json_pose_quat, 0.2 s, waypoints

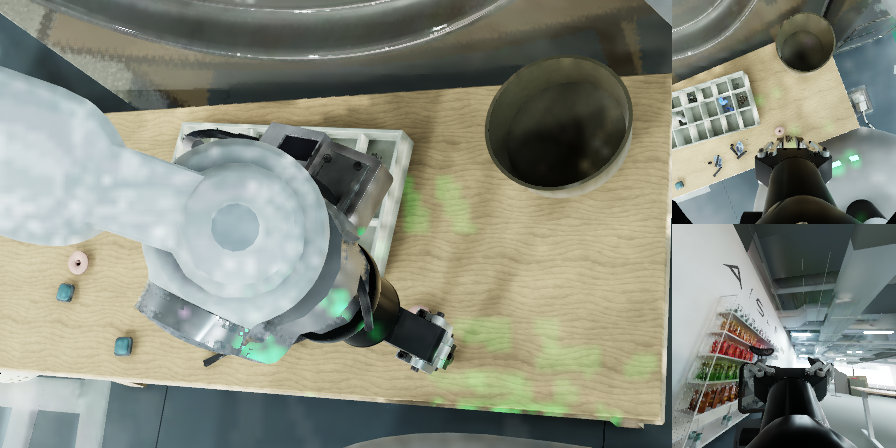R -10 -888 925, 28 -86 44, -96 -25 11, 98. L 273 80 235, 1 0 -100, -32 -95 0, 28. Camera 151 -185 933, 27 45 -85, 16 -89 -42
{"right": {"position": [-0.010, -0.888, 0.925], "rotation": [0.541, 0.446, -0.285, 0.653], "gripper": 0.098}, "left": {"position": [0.273, 0.080, 0.235], "rotation": [0.001, -0.986, 0.164, -0.003], "gripper": 0.028}}

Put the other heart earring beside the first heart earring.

{"left": {"position": [0.272, 0.081, 0.232], "rotation": [0.001, -0.987, 0.160, 0.001], "gripper": 0.009}}
